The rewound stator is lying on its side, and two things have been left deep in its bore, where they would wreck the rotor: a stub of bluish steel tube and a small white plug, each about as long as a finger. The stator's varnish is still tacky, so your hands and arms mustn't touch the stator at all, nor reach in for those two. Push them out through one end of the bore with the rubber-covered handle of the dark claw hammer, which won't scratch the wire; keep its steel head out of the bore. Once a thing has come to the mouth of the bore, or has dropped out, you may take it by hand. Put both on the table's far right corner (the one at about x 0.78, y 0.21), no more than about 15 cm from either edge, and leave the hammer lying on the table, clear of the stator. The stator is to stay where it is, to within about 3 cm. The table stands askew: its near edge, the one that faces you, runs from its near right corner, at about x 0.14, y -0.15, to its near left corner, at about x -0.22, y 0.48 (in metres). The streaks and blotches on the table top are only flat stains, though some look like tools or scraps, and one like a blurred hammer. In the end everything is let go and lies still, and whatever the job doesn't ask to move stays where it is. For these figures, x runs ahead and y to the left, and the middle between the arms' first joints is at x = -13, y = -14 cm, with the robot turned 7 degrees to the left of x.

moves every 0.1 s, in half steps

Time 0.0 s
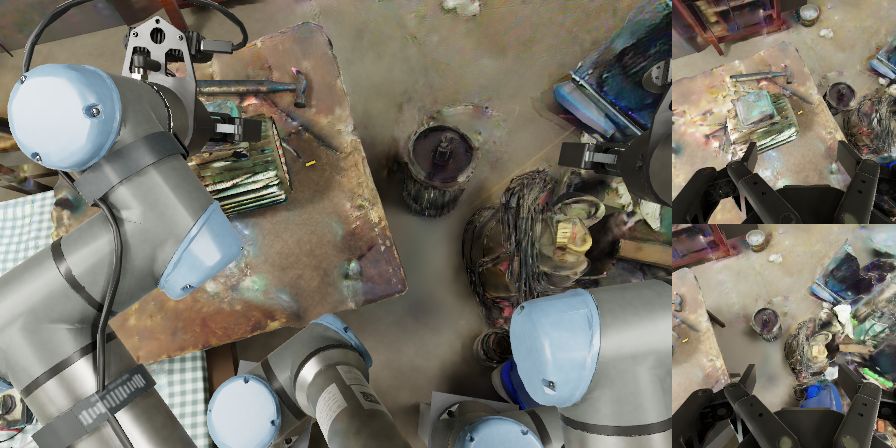C571 R574639319508588548599501483087 L449639335505587549599502487087

R487496519500492502500 L493520488500502500500
R474490539500482502500 L483542477502504498500
R451480574502468504492 L470578457504508498500
R438476593502458504492 L460596446504512498500
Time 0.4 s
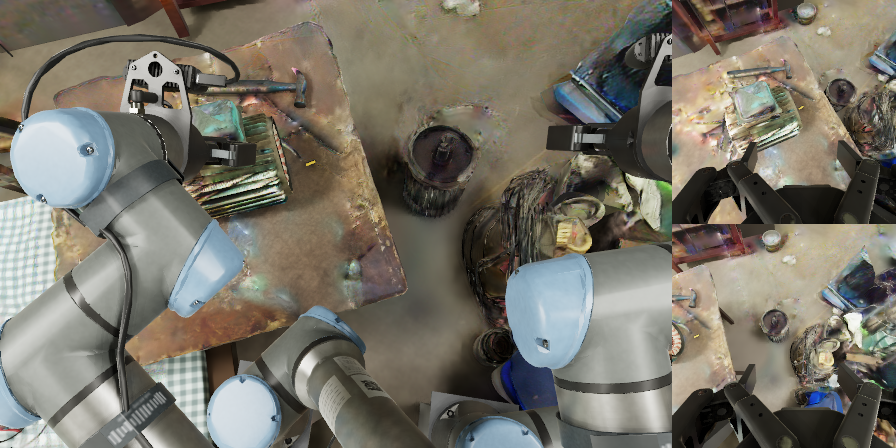C571 R568637327499587548600502497084 L445648329507587550599501484087

R425472613502448506486 L453614434504514498500
R421470619502446506493 L451618432504514496500
R419470620504444508487 L451622430506512496500
R419472620504444508493 L451622432506514498500
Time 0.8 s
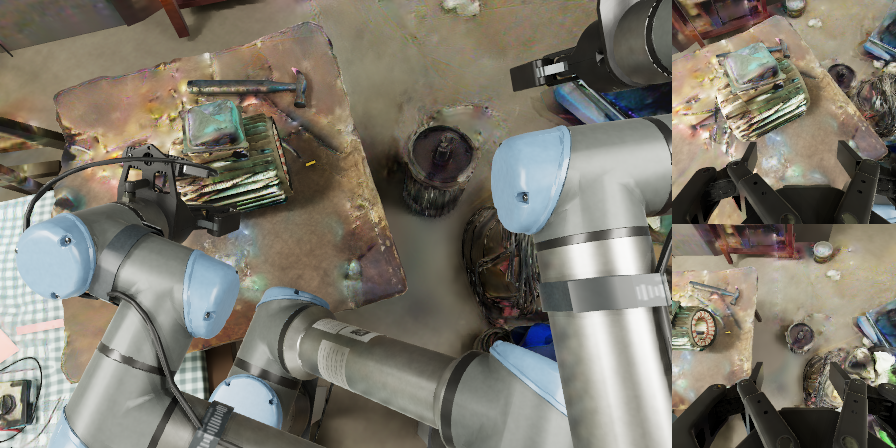C571 R553632349479586546595506532070 L436671317513585551597500475087

R417480618504444508488 L451622432506514498500
R413488618502446506494 L449622432506514498500
R407506612502448506490 L434618445506520496500
R401518610502448506495 L422614458506526496500
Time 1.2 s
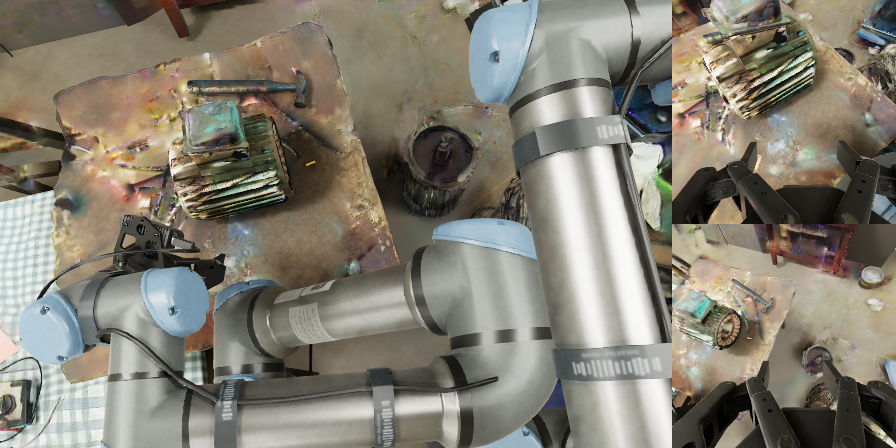C571 R539630368463585538580509559061 L427690306518583553594500467087

R397538600502452506492 L398590495506538494500
R398550594502456506500 L383566523506542494500
R398570578502464506495 L375530559506548494500
R399580572502468506500 L375510572508548496500
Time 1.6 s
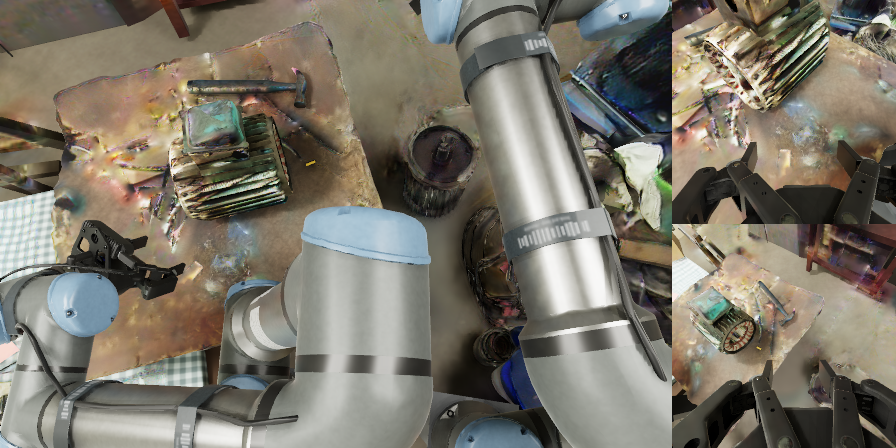C571 R518640387449582525558511580052 L404704310537580548580499440087

R401594560502472504500 L382494583508546496500
R404600554502474504500 L388494579506544496500
R408606546502476504500 L413494562504534496500
R408608544500478504500 L434498547504526498500
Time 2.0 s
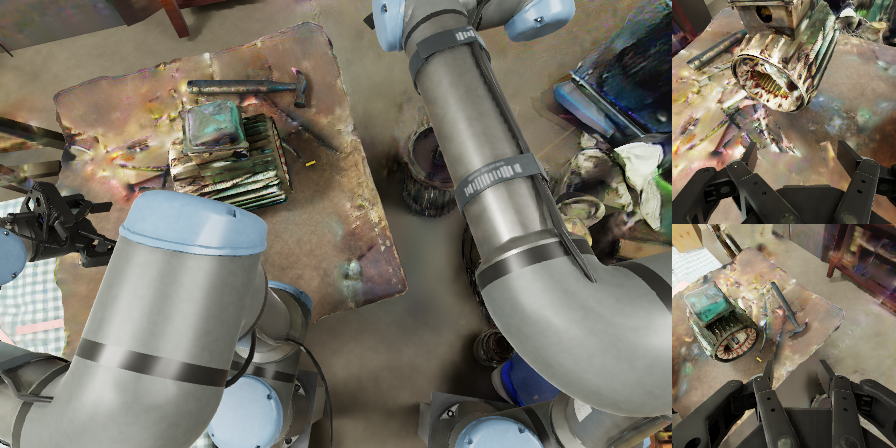C571 R501659397443581517544512589052 L385703323550577540562500422087

R408610544500478504500 L469498523502512498500
R406608546500478504500 L488498509
R406606546502478504500
R406606546502478504500
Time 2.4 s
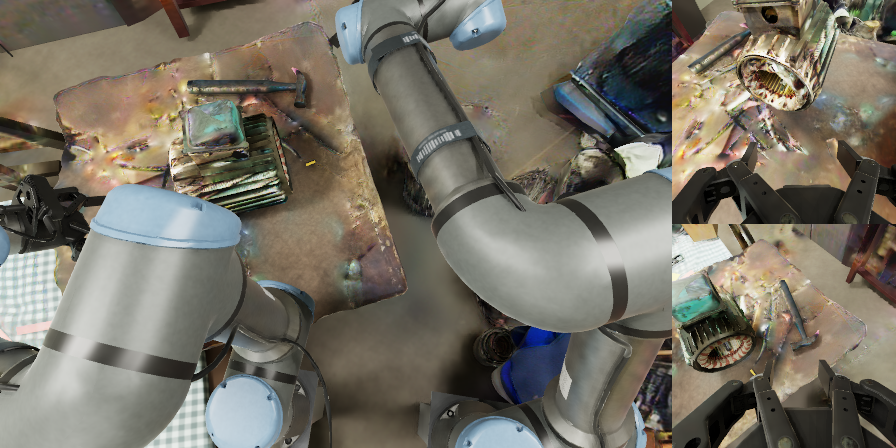C571 R484679405440579509531513594052 L382703325552576538559500420087

R408606544502478504500
R408608544500478504500
R408608544500478504500
R406608546500478504500
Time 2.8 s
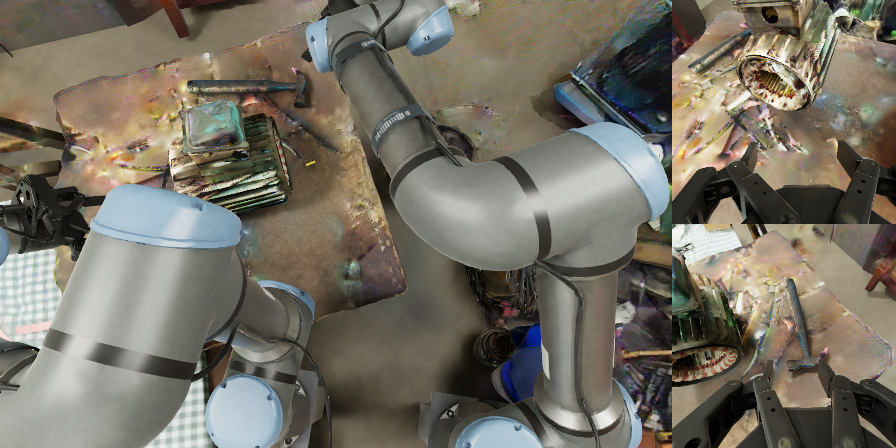C571 R467698413437578501517513598052 L382702325552577538559500420087

R410604544502478504500
R412602540502480504500
R431582531500484502500
R445566526500486502500
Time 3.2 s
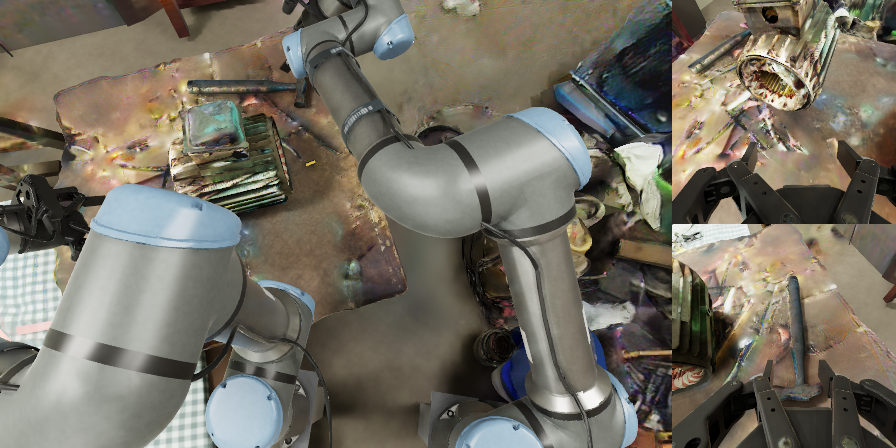C571 R453715420436576494505512599052 L382702325552577538559500420087

R471534513500492500500
R486516503
hold
hold
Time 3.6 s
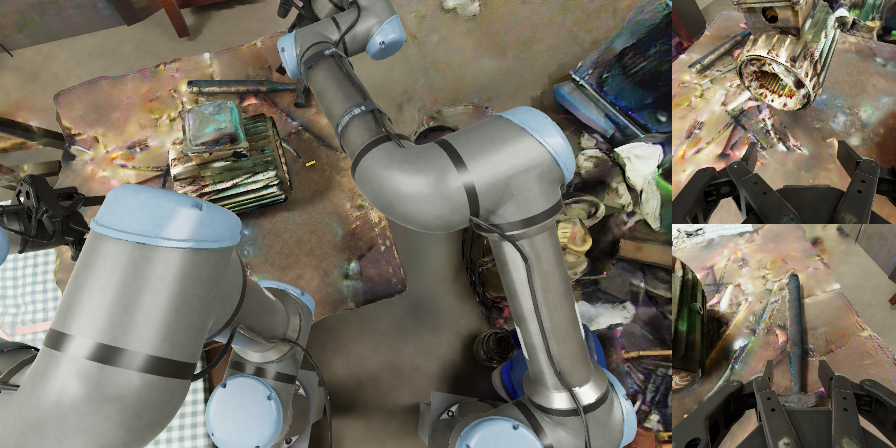C571 R450719421436576492503512599052 L382702325552577538559500420087

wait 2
R494516500
R488534497
R478562495500502500500
R474582493
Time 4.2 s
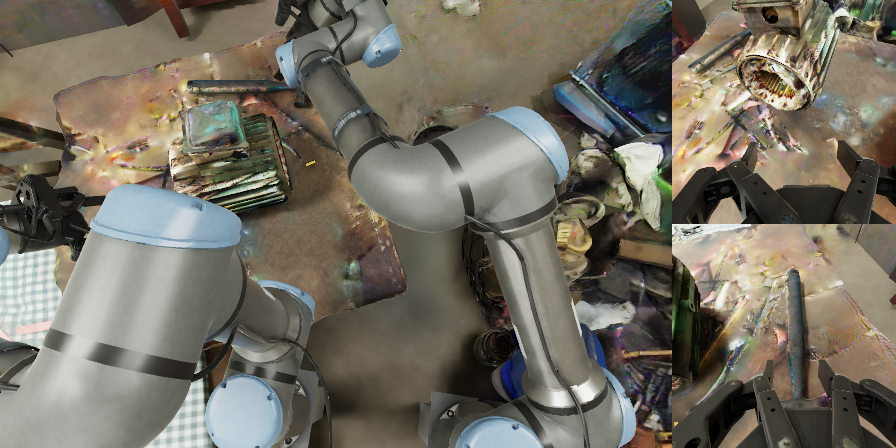C571 R447725421436576493503512599052 L382702325552577538559500420087

R480582493
R488572495
R496556498
R498548500
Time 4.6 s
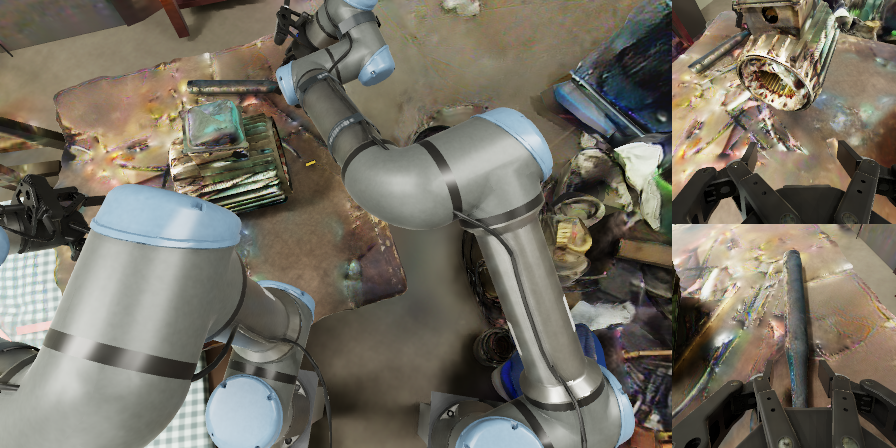C571 R445736420436576493504512599052 L382702325552577538559500420087

R500534500
R500526500
R500516498500500500460
R500510498500500500460
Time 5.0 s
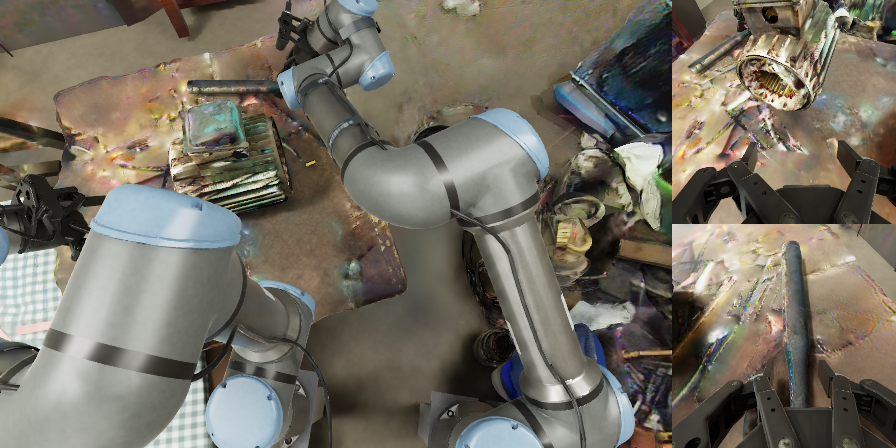C571 R445740420436576493504512599044 L382702325552577538559500420087

R500506498500500500460
R500502500500500500464
R500502500498500500471
R500502500498500500471
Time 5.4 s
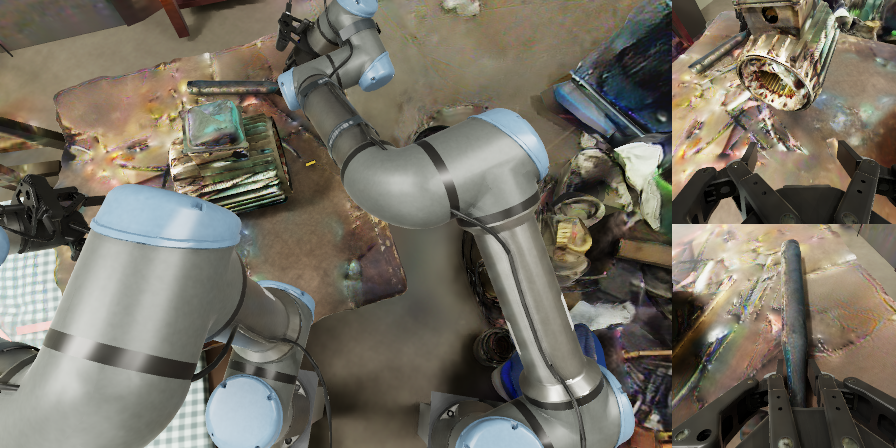C571 R445740420436576493504512599029 L382702325552577538559500420087

R500502500500500500471
hold
hold
hold
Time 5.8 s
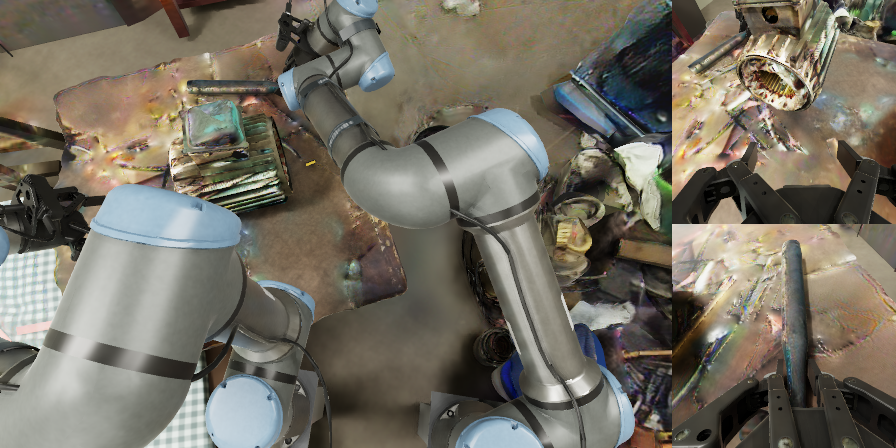C571 R445740420435576493504512599029 L382702325552577538559500420087

hold
R502480500
R502456500
R526442493494498500490
R550438490490496500490
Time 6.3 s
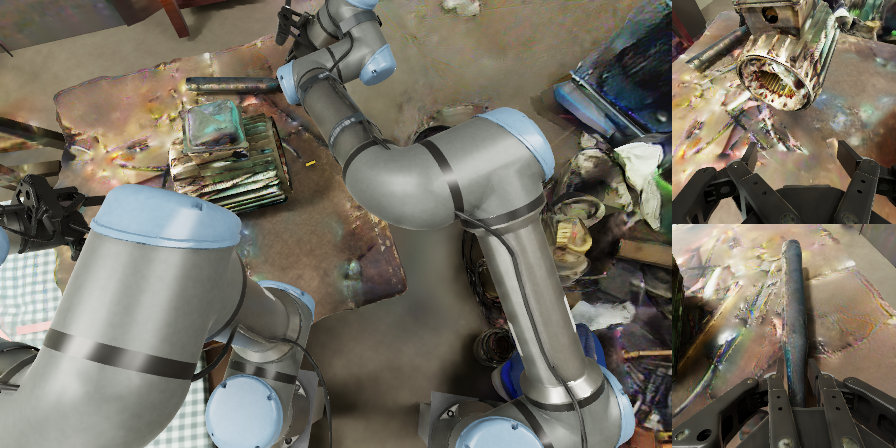C571 R448735419436576491503515599029 L382702325552577538559500420087

R597450480482492497490
R621456475478490495490
R643462470474488493490
R644462468472488493490
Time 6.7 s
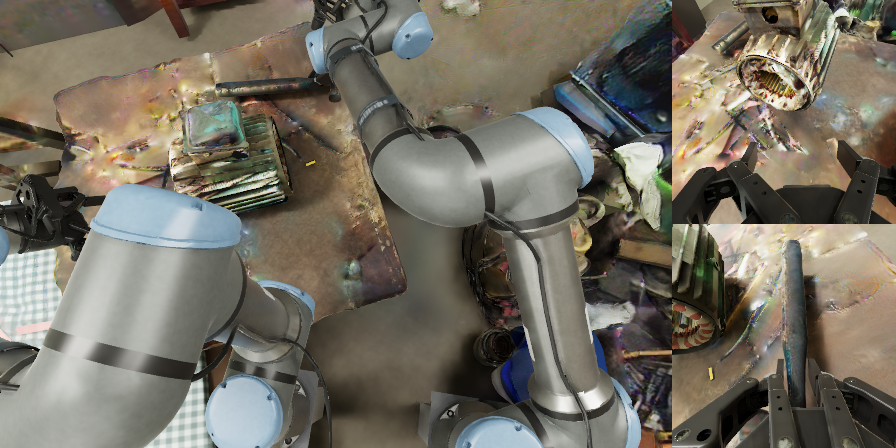C571 R470728414440576475498530595029 L382702325552577538559500420087

R646462466472488493490
R646464468472488495490
R648470467472488493490
R648472467472488493490
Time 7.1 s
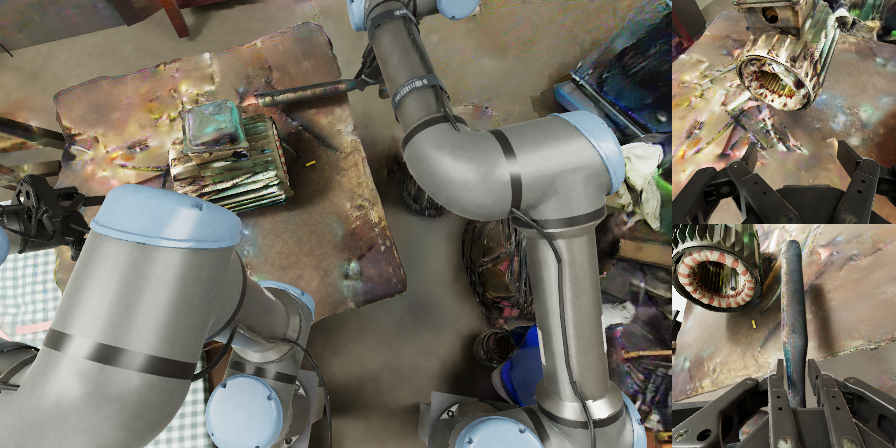C571 R497722407446572456492547588029 L382702325552577538559500420087

R637474442470490491490
R624476423468492491490
R591480390466494490490
R566476377468496491490
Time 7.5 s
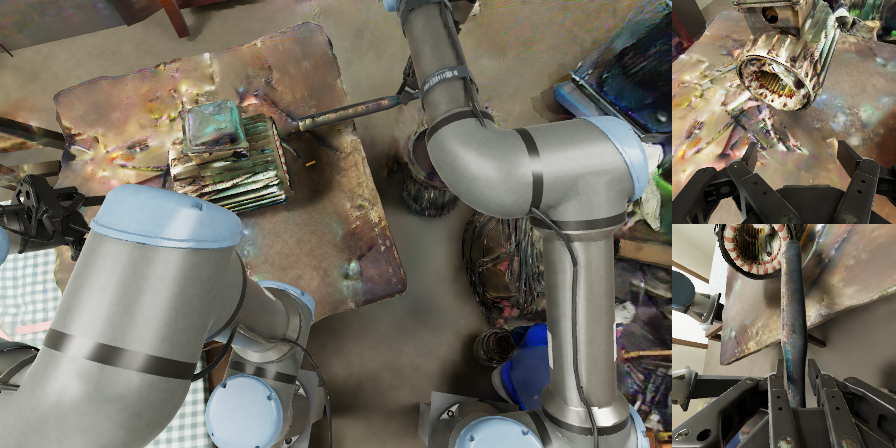C571 R517719391453564440491565576029 L382702325552577538559500420087

R529482387476498491490
R510486410482500491490
R478494449492500496490
R457496470
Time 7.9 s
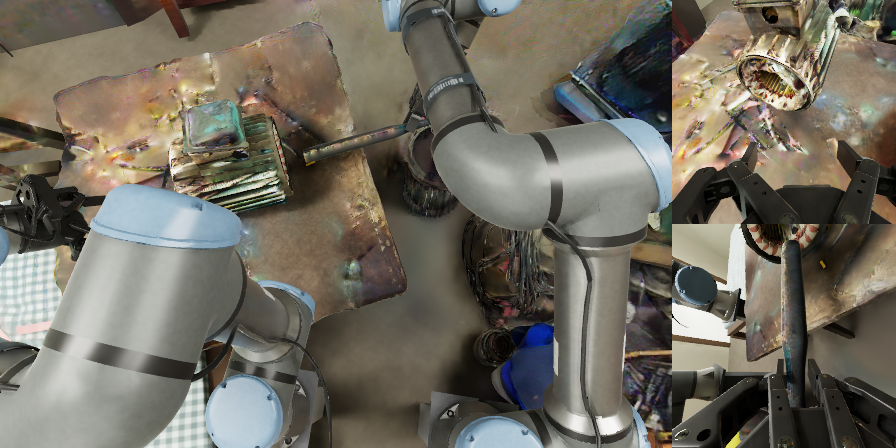C571 R518718376456560433494573568029 L382702325552577538559500420087

R462498492
R484494497
R500494500
R500494500
R500494500
R500494502
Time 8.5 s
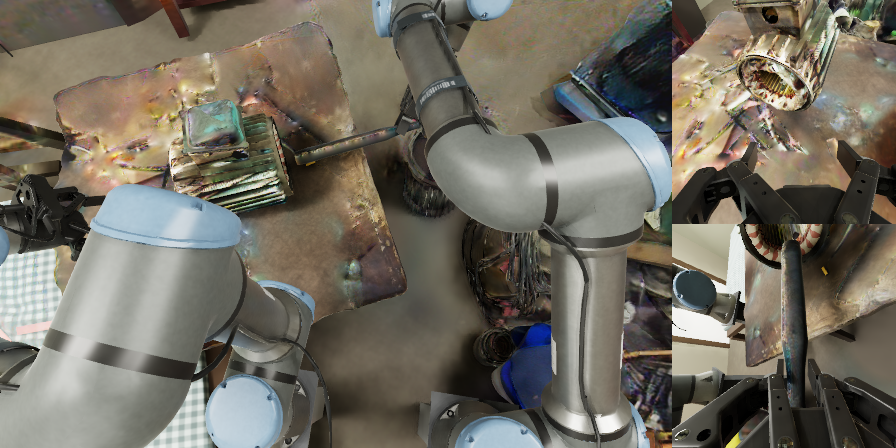C571 R515718375456560433494573568029 L382702325552577538559500420087

R500494500
hold
hold
hold
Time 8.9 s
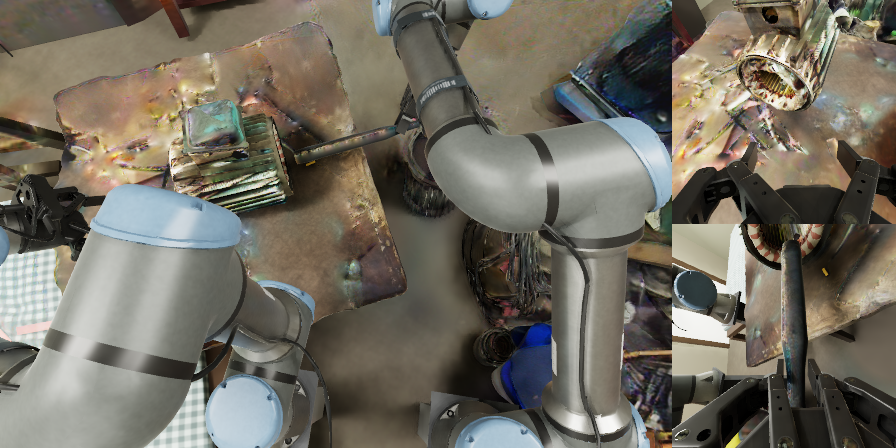C571 R514717376456560433494572569029 L382702325552577538559500420087

hold
R482504499
R464508498
R448510496498498500490
R446510496
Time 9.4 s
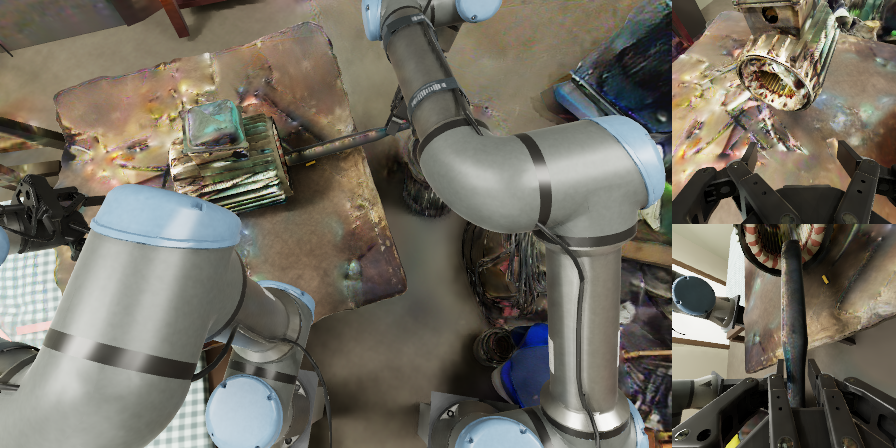C571 R508718375456560433494573568029 L382702325552577538559500420087

R454508494
R462508494
R468506491
R468502493
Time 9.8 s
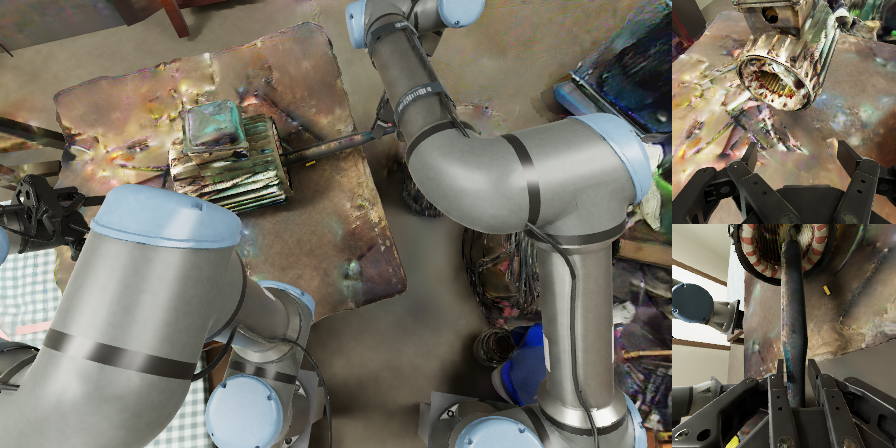C571 R502719374457559432493573568029 L382702325552577538559500420087

R470504493
R474508495
R468508493
R462506492
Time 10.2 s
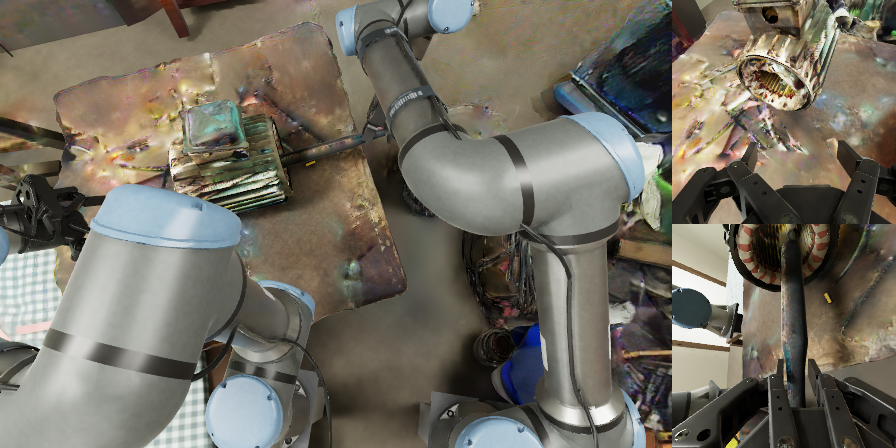C571 R497720373457559432493573568029 L382702325552577538559500420087

R454504490
R450502490
R448502488
R448502488
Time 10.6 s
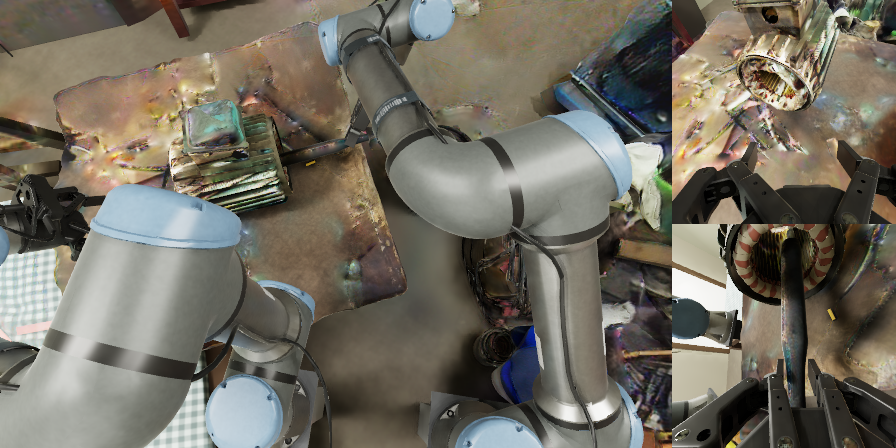C571 R487721371457559432493573568029 L382702325552577538559500420087

R448502488
R448500488
R448500488
R448500488
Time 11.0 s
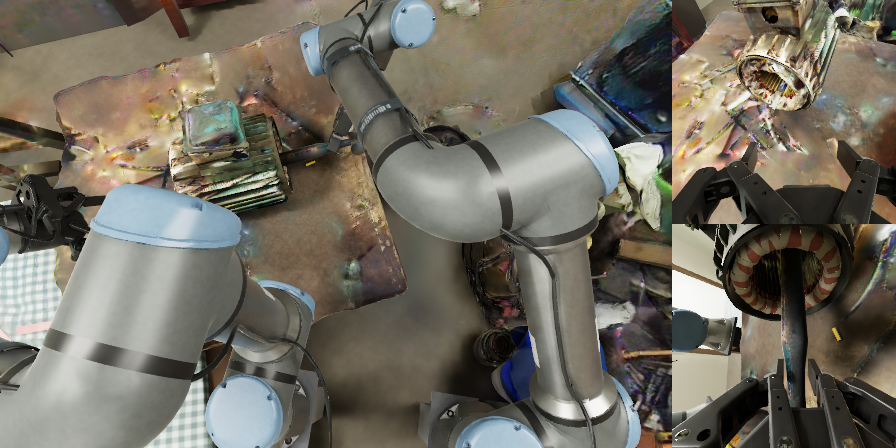C571 R478721369457559432493573568029 L382702325552577538559500420087

R448500488
R448500488
R452500490
R454502490
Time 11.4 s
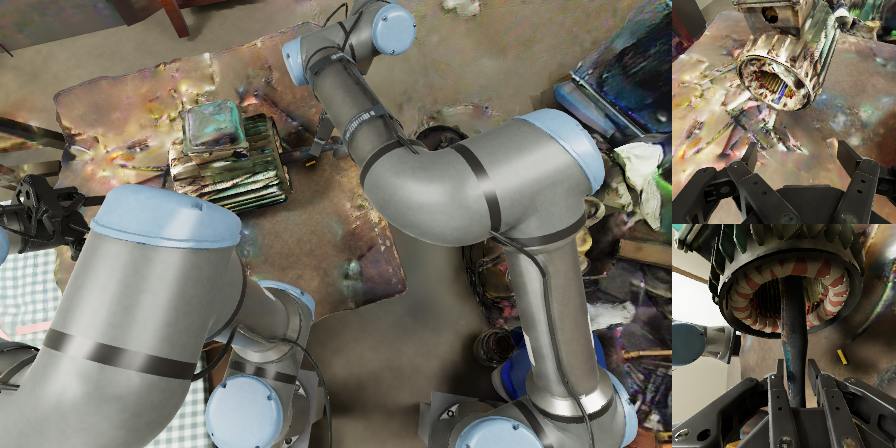C571 R469721367457559432493573568029 L382702325552577538559500420087

R460502492
R464502490
R468502493
R468504493
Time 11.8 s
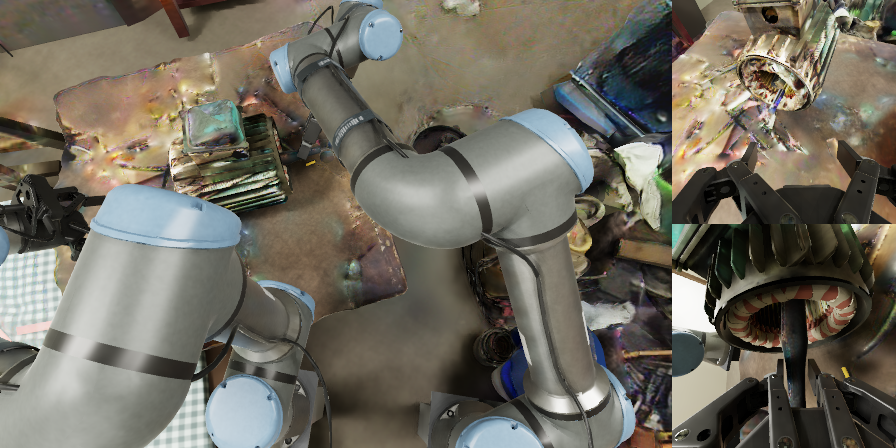C571 R463722365457559432493573568029 L382702325552577538559500420087

R468502493
R468504493
R480504495
R490504498
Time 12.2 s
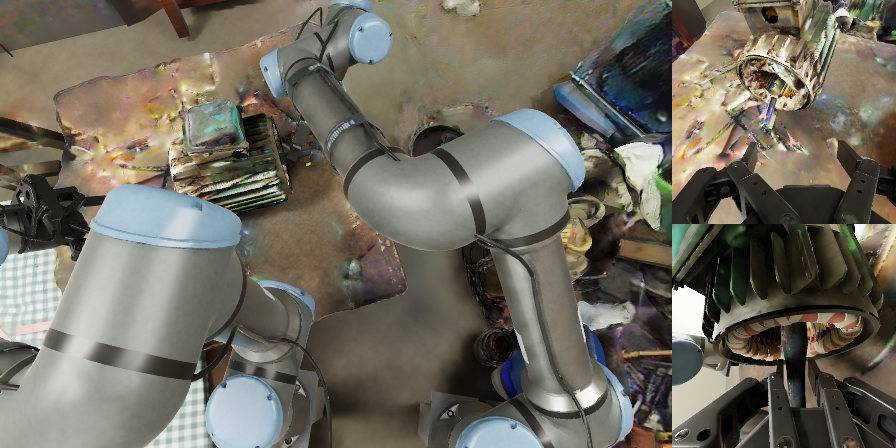C571 R458722364457559432493573568029 L382702325552577538559500420087

R498504500
hold
hold
hold
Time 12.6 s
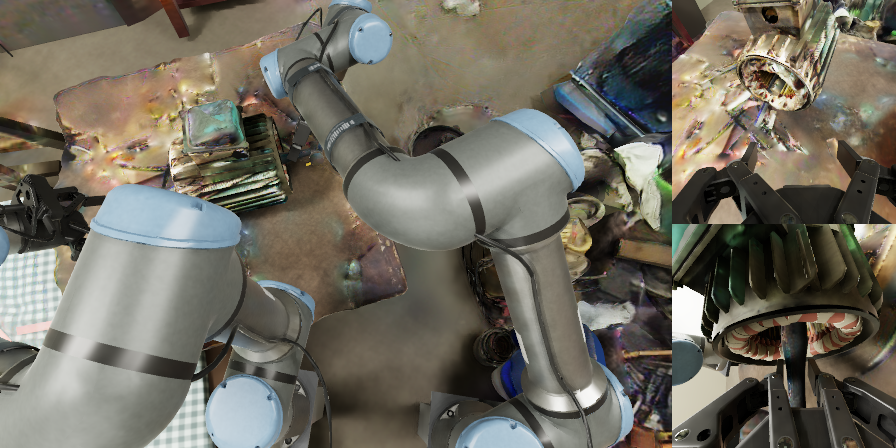C571 R458722364457559432493573568029 L382702325552577538559500420087

hold
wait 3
R516492503
R532482507
R561478515
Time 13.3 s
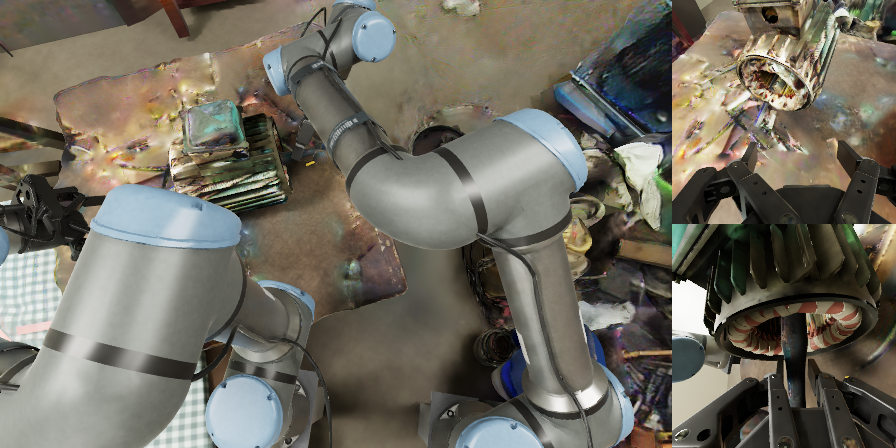C571 R462721365457559432494573568029 L382702325552577538559500420087

R577476519
R605484525
R623488530
R635490532 L495514512500506498491
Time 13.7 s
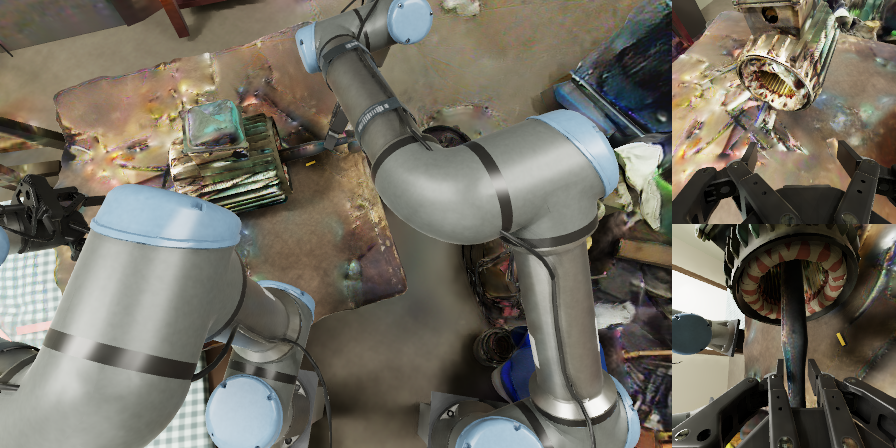C571 R481718369457559432493573568029 L382703326552576538559500419087

R635494530 L491526526502512496491
R635498530 L486540539504520494479
R635498530 L484542543504522494487
R627500524502498500490 L484546545504524494476
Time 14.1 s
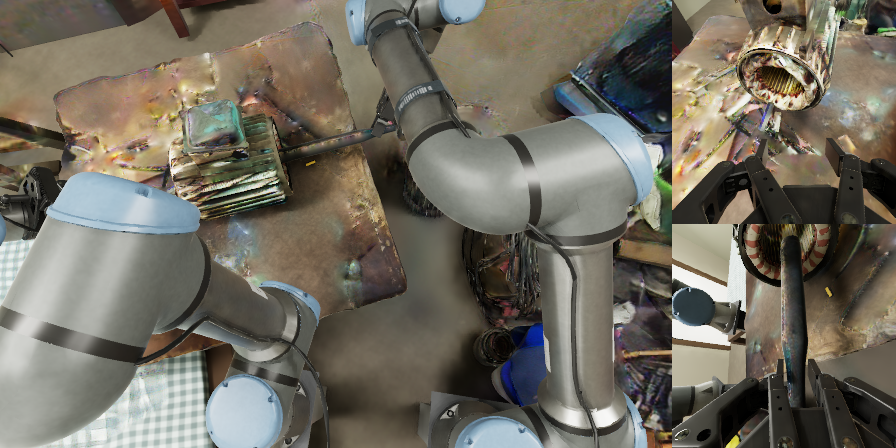C571 R505717375457559432493573568029 L380710332559574533549500413066

R619502515504496502490 L484546543502524494487
R581516474512486507490 L486544539502522494479
R551526438520478511490 L486538535502518494490
R517538391529466515490 L493522520502510496491
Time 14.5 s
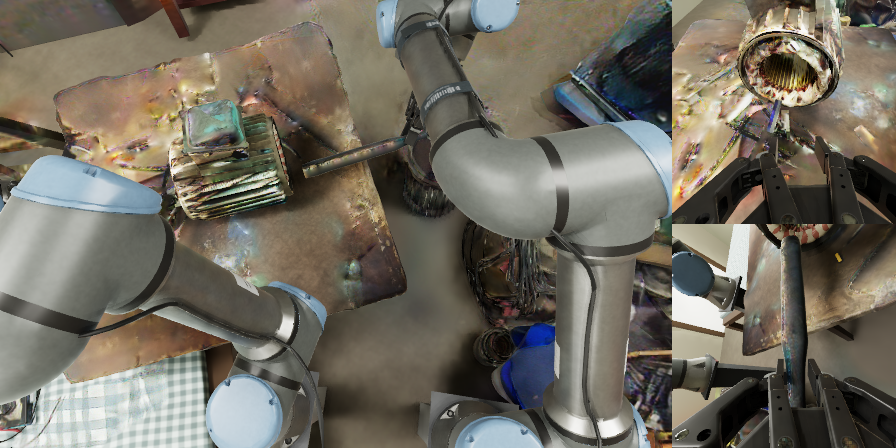C571 R519721369460563433483566573029 L377717339565571526538500407044

R506542374535462520490 L498508508
R474542365539464524490
R450536372539472524490
R407522394537488524490
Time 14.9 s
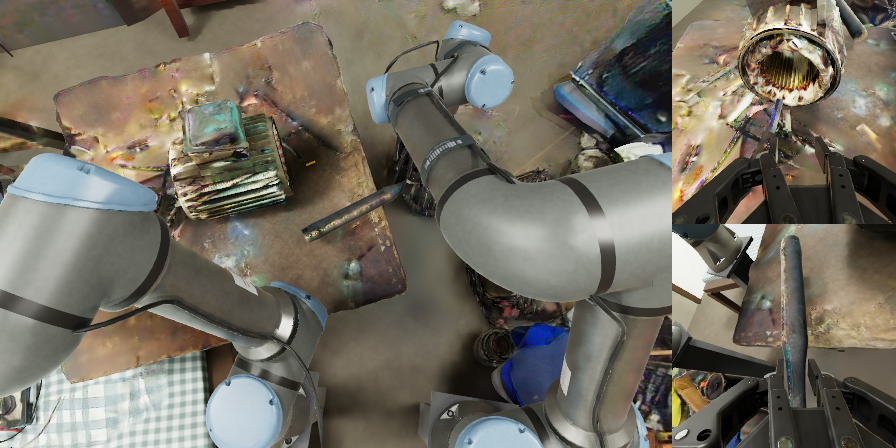C571 R515729348464572440461547579029 L377718340566571526537500407044

R384512413533498523490
R367502434531506523490
R367500438529508523490
R386502449523508519490
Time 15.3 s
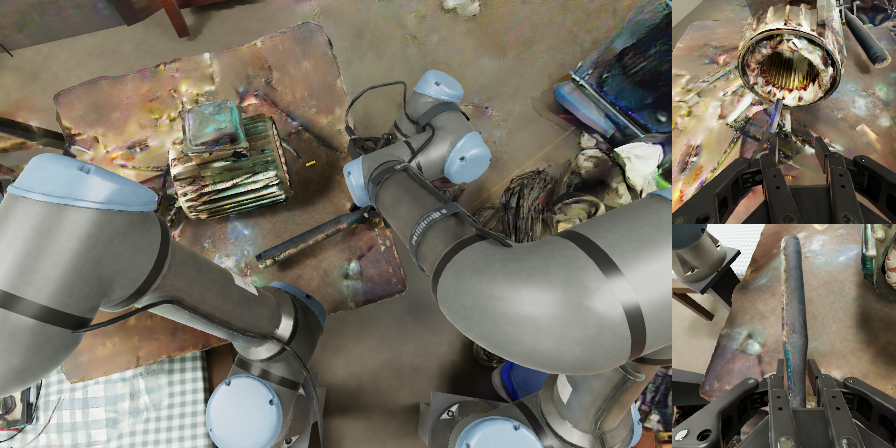C571 R489731332451576458457521588029 L377718340566571526537500407044

R408508456519506515490
R451528476512504509490
R476546489506502504490
R498544500
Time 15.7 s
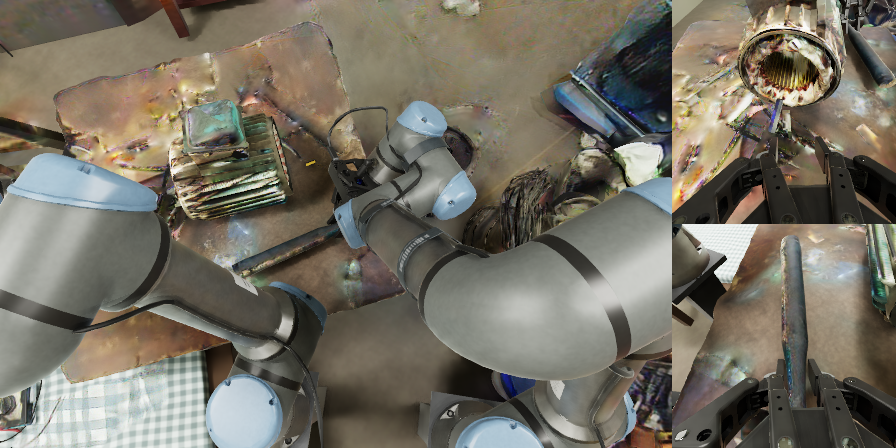C571 R480736328446576465458512590029 L377718340566571526537500407044

R500532498
R502514498
R502508498
hold
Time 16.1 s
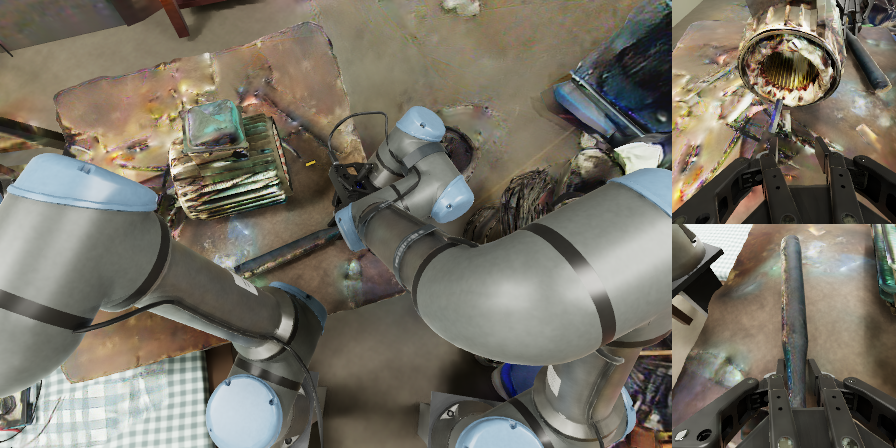C571 R480739328446576464458512590029 L377718340566571526537500407044

hold
R502500500500500500532 L507508512500510496500
R502498500500500500532 L515518525502518492500
R500498500500500500532 L530536547503534484500
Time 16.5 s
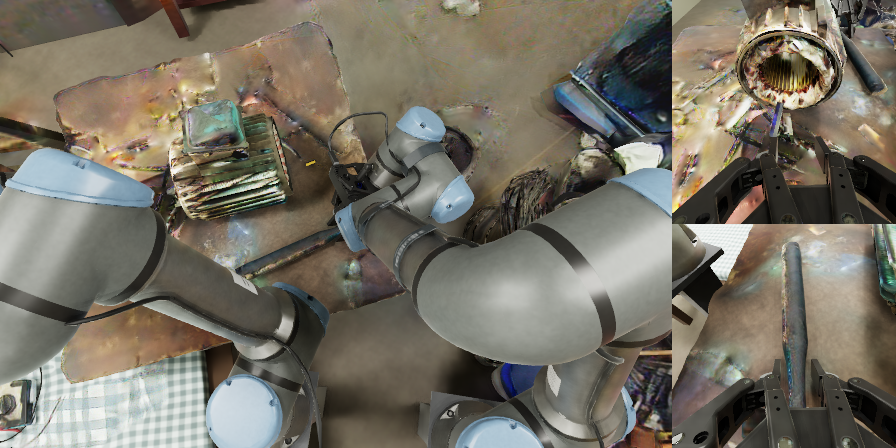C571 R480739328446576464458512590042 L379719343570568521529500404044

R500496500500500500524 L537546560503544480500
R500474500500500500511 L543552562503546478500
R500452500 L544552554503540480500
R522424501 L543550532503522488500
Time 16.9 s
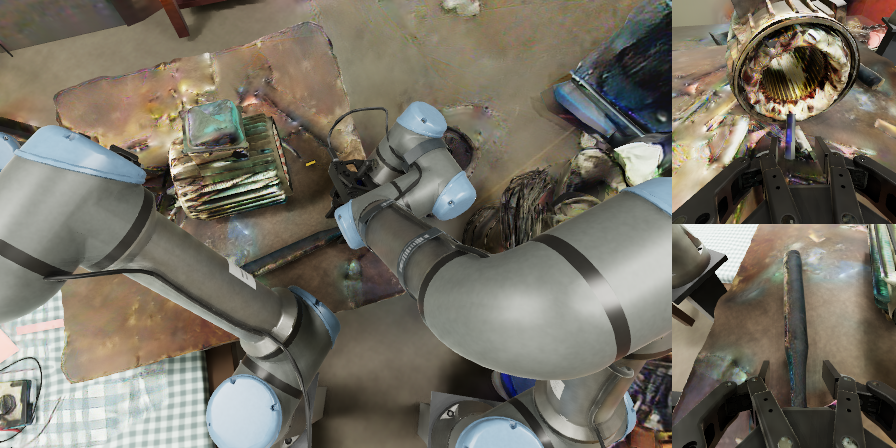C571 R480734327446576464458513590060 L386728353581559502503500400044

R544414500 L541548518500512494500
R588412498 L536540502
R612420497 L534536504
R630424496 L526528499
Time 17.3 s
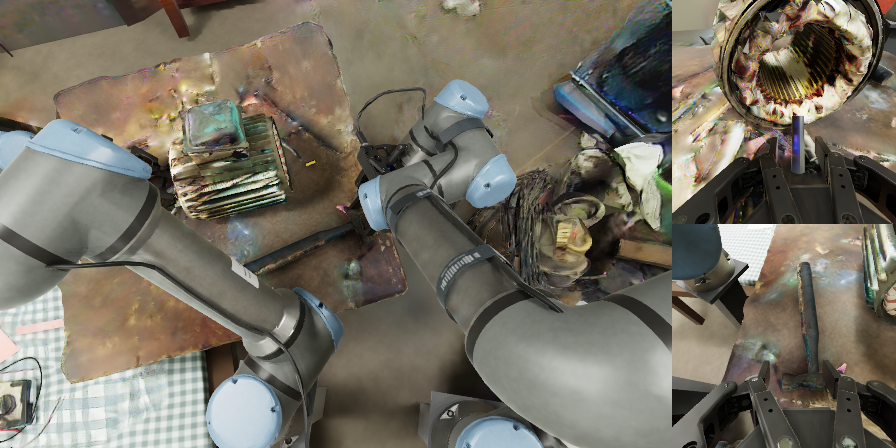C571 R497719327446576464458513590060 L393735355582558500500500400044

R630424496 L518522501
R626428496 L508512498500500500460
R620430495 L504506500500500500460
R594444496 L502502500500500500460
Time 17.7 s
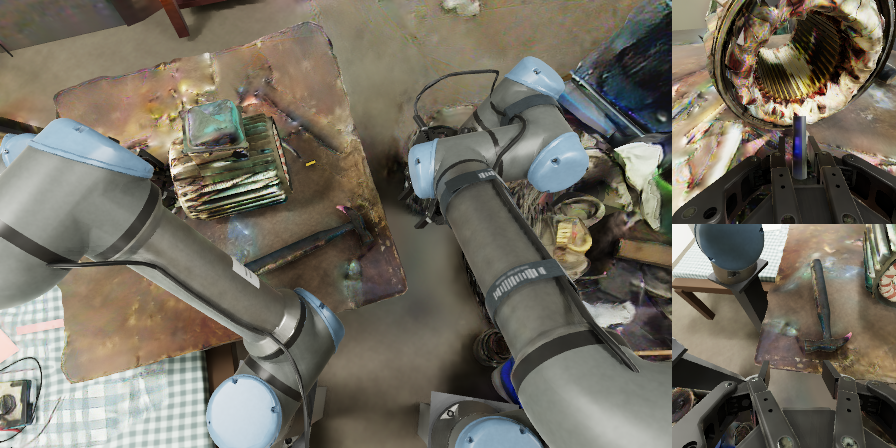C571 R517707326446576464458513590060 L394737355582558500500500400027

R574456497 L502502500500500500472
R536478500 L502502500500500500477
R516490501 L502502500500500500477
L502502500500500498477
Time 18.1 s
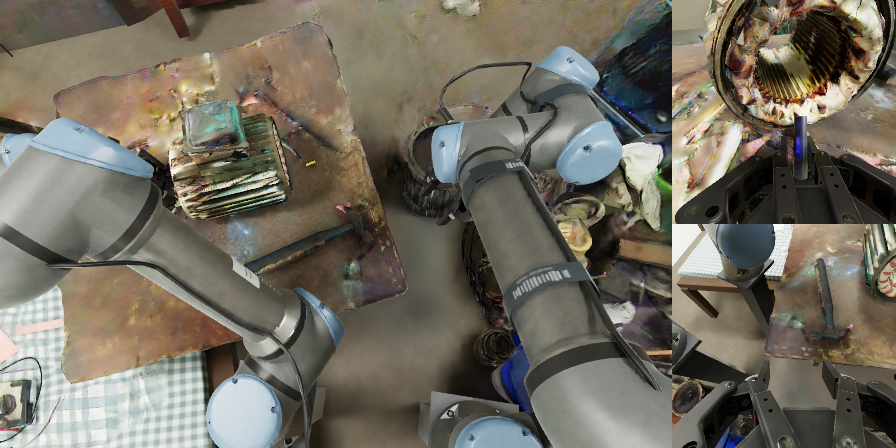C571 R526702326446576464458513590060 L394737355582558500500500400023

hold
L494484498
L484466497
L474452495
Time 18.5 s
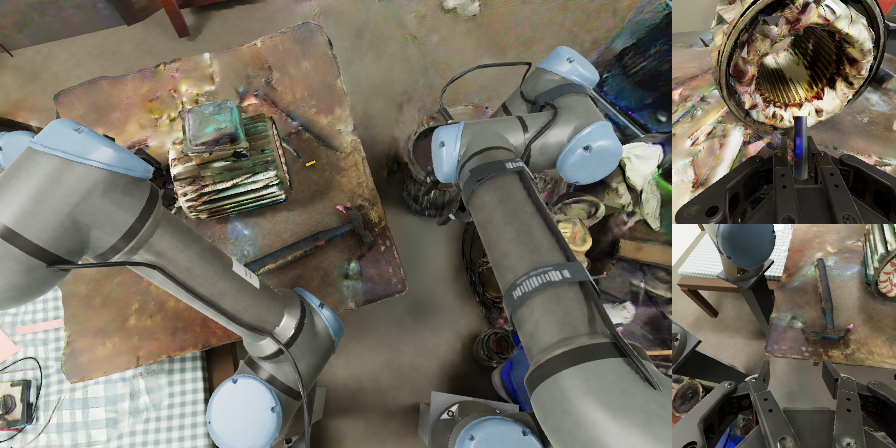C571 R526702326446576464458513590060 L394734354582557500500500400023

L472452493
L482470495
L492486498
hold
